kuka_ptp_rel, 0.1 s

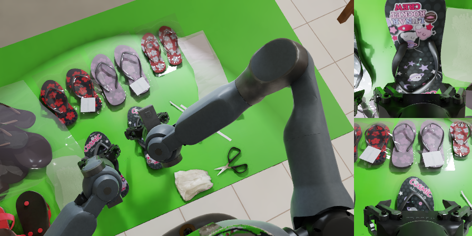R joints -144 -72 83 105 145 16 57, 507 -16 62, 54 3 -84, 2 -100 -2, 103. L joints 24 -43 29 -118 72 -27 76, 476 154 67, 55 0 -84, 0 100 -1, 86. Camera 120 50 1199, 29 -14 -95, -44 -90 0

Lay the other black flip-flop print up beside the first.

R: PTP_REL {A1 1.56, A2 1.94, A3 -0.37, A4 1.66, A5 -0.43, A6 -2.85, A7 -1.24}
R: GRIP(102.8)
L: PTP_REL {A1 -0.29, A2 0.09, A3 0.34, A4 -0.02, A5 -0.12, A6 0.19, A7 -0.07}
L: GRIP(44.7)
